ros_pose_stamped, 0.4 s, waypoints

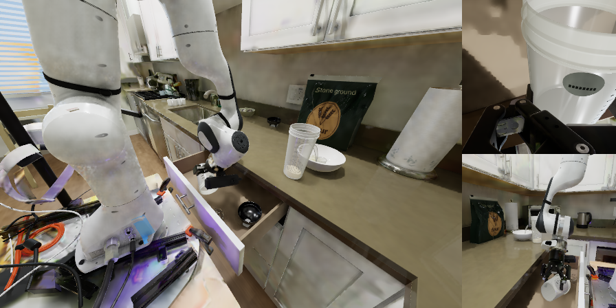R 301 99 410, -5 67 -74, -95 20 24, 75. Camera 35 -418 855, 55 66 -51, 77 -64 0
pose: {position: {x: 0.3006, y: 0.0989, z: 0.4102}, orientation: {x: -0.554, y: 0.751, z: 0.303, w: 0.192}}
gripper: {position: 0.0755}

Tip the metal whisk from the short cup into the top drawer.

pose: {position: {x: 0.2933, y: 0.0939, z: 0.4099}, orientation: {x: -0.578, y: 0.771, z: 0.250, w: 0.093}}
gripper: {position: 0.0360}
